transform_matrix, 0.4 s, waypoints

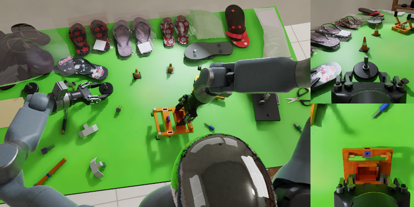R 429 -71 80, 0 41 -91, -100 0 0, 54. L 628 196 43, 36 -78 -51, -91 -42 0, 60. Camera -38 104 1206, 43 -8 -90, -18 -98 0
right matrix: -0.005 -1.000 -0.002 0.429 -0.910 0.003 0.414 -0.071 -0.414 0.004 -0.910 0.080; gripper: 0.054
left matrix: 0.214 -0.908 0.361 0.628 -0.461 -0.420 -0.782 0.196 0.861 0.001 -0.508 0.043; gripper: 0.060

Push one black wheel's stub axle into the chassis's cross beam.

right matrix: -0.137 -0.991 0.001 0.427 -0.905 0.125 0.406 -0.067 -0.402 0.055 -0.914 0.084; gripper: 0.013
left matrix: 0.215 -0.908 0.360 0.628 -0.455 -0.419 -0.786 0.194 0.864 0.005 -0.503 0.043; gripper: 0.018
